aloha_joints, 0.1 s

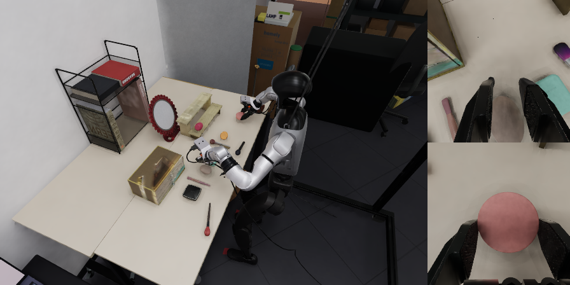R joints 3 -57 -15 -23 51 61 15, 263 -258 43, 62 21 -75, 31 -95 -1, 56. L joints -39 57 -22 -12 -74 61 13, 343 148 66, 62 -32 -72, -45 -89 1, 26. Camera -14 859 974, 26 -65 -71, -93 -37 0
[-0.681, 0.994, -0.384, -0.206, -1.294, 1.067, 0.220, 0.32, 0.049, -0.997, -0.260, -0.399, 0.889, 1.064, 0.256, 0.68]

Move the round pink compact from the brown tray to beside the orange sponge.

[-0.681, 0.994, -0.384, -0.206, -1.294, 1.067, 0.220, 0.32, -0.088, -0.955, -0.133, -0.428, 0.889, 1.110, 0.189, 0.44]
